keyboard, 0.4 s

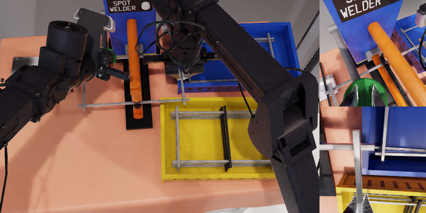R 53 763 421, -2 100 -3, 100 2 7, 5. L -113 685 431, 29 67 68, 92 -1 -38, 16. Camera 868, 0 91 41, 100 -1 0

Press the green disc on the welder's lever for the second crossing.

R> d1 r1 w1 i1 x5 L> x1
